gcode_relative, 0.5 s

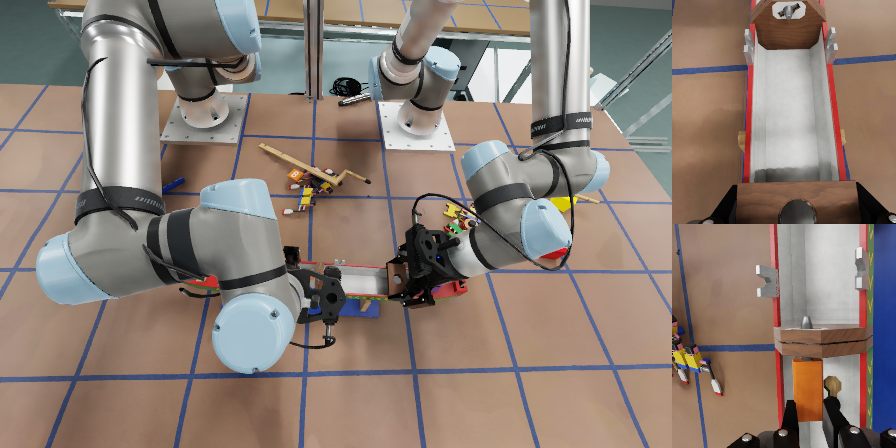R 611 -29 136, -50 5 -86, 86 -6 -50, 19. L 619 181 113, -3 -50 -87, -100 6 0, 71. Camera 816 17 706, -50 7 -86, 2 100 6

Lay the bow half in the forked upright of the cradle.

T1 G91 G1 X-0.5 Y0.7 Z-0.4 A0.0 B-0.9 C0.0 S0.0
T2 G91 G1 X0.0 Y0.0 Z0.0 A0.0 B0.0 C0.0 S31.1
